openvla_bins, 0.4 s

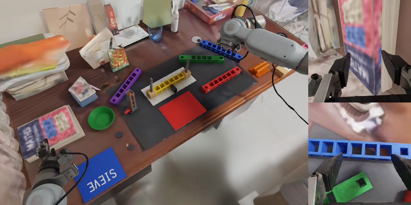R 383 -282 1039, 29 -1 96, 87 43 -26, 74. L -405 164 765, -45 -33 83, 28 83 48, 46. Camera 814, -1 -52 -86

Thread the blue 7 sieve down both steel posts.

132 121 133 126 134 134 187 128 128 128 128 128 128 116
